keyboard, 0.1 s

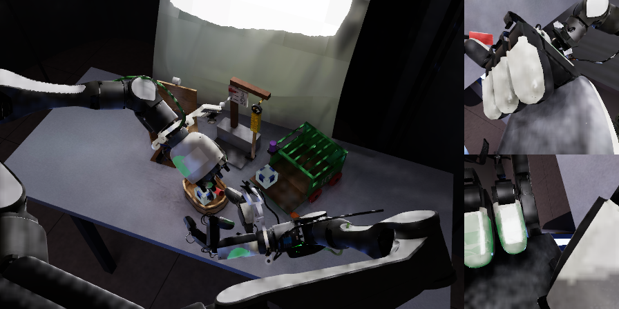R -56 759 469, -58 20 79, 80 -8 60, 90, tips 27 131 78, 29 18 88, 26 77 6, 42 73 -5, 58 70 -17. L -66 753 562, -3 99 16, 64 14 -76, 25, tips 19 -93 72, 21 -47 86, 10 -74 11, 26 -74 1, 43 -74 -10. Camera 880, 0 77 63, 100 0 0

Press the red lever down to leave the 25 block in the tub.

R> a3 f1 w4 z5 L> x25
